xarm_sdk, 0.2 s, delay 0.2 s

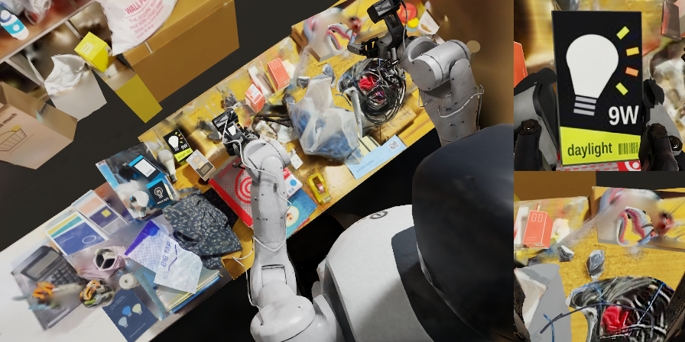R 564 -254 327, 81 11 -57, 14 -99 2, 120. L 500 168 132, 63 14 -76, 22 -98 0, 60. Camera 175 226 1129, 20 -7 -98, -39 -92 -1
right.set_servo_cartesian([563.9, -253.6, 326.9, 178.4, -55.0, 9.6])
right.set_gripper_position(850)
left.set_servo_cartesian([500.2, 168.3, 132.0, 179.9, -40.1, 12.8])
left.set_gripper_position(427)

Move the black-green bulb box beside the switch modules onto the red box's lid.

left.set_servo_cartesian([445.5, 167.9, 129.9, 179.7, -39.8, 12.1])
left.set_gripper_position(210)
